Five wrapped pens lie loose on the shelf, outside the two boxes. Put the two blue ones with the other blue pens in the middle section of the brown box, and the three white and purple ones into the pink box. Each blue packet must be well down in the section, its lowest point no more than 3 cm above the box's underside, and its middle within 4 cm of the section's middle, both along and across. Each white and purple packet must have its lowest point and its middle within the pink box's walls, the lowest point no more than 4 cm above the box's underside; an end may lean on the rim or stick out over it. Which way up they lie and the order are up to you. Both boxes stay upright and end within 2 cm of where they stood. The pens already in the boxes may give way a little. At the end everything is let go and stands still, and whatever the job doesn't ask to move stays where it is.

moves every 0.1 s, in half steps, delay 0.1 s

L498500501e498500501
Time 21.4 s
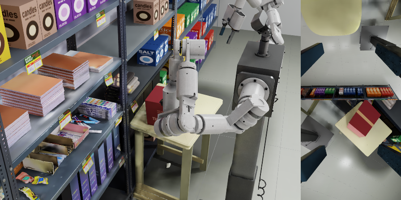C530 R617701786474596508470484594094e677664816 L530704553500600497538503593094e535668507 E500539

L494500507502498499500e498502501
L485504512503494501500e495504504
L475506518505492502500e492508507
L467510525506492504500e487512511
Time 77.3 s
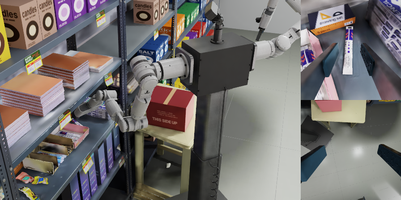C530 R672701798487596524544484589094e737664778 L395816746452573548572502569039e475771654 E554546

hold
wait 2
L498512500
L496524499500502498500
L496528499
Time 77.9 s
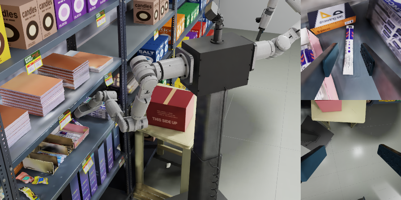C530 R672701798487596524544484589094e737664778 L395818746452573548572502569039e475771654 E554546

L496526499499502496500
L498518500
L498518500
L498524500
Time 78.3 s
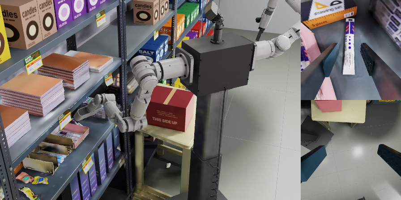C530 R672701799487596524544484589094e737664778 L394823745454575547573502568039e474770653 E554546

L498526498500502498500
L496526499
L496528499499500496500
L498520500
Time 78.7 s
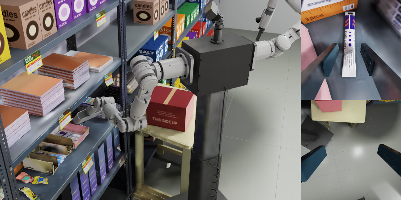C530 R672701799487596524544484589094e737664778 L394829745455576548573501568039e473770653 E554546

L500516500
L500518500
L500512500500502500461
L500504500500502500461
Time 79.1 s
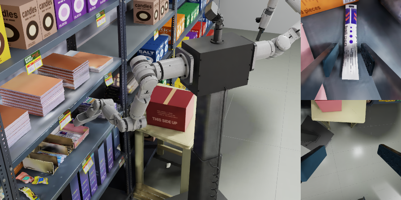C530 R672701799487596524544484589094e737664778 L393833745456576548573500568034e473770654 E554546

L500500500500500500471
L500500500500500500485
L500498500500500500493
L500498500500500500493
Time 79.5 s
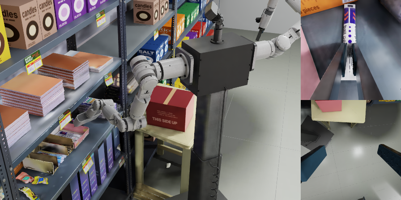C530 R672701799487596524544484589094e737664778 L393833745456576548574500568008e473770654 E554546

L500500500500500500493
L500488498
L501476496
L501480496
L503480495502498500493
L503474495502496500493
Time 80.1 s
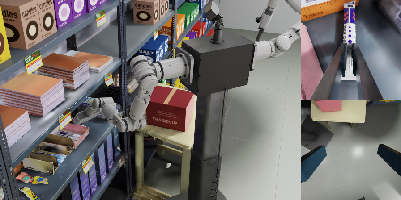C530 R672701799487596524544484589094e737664778 L393829745456576548573500568008e473770653 E554546

L503472495500494502493
L503472493
L503474493500496500493
L501474494502494500493
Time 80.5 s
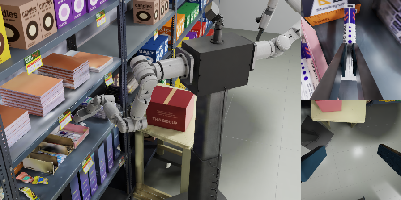C530 R672701799487596524544484589094e737664778 L393824743454575547571500570008e474771653 E554546

L503474495
L503474495500494502493
L503472495500492502493
L503474495
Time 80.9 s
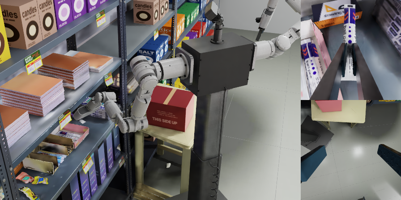C530 R672701799487596524544484589094e737664778 L394818742451575545568500573008e475771653 E554546

L502486498
L500496500
hold
hold
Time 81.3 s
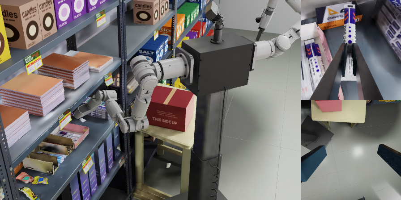C530 R672701799487596524544484589094e737664778 L394816741450574545567500574008e477771653 E554546

L487498460502484500493e517506493
L456496359502454498493e550516475
L446502268497430496493e574522462
L466506289495440497493e563516468
L492506402496474499493e530506484
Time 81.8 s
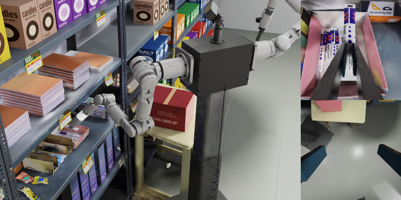C530 R672701799487596524544484589094e737664778 L386816709439575525537500593008e485774648 E554546

L501502482
hold
hold
hold
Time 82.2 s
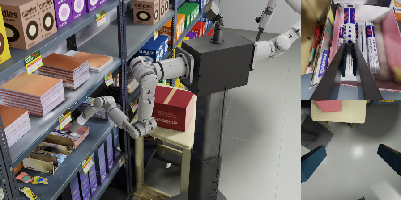C530 R672701799487596524543484589094e736664778 L385816700438576519530501595008e488775646 E554546

hold
L498512500
L496524503
L496526503500502502493
L496526503
L496528503
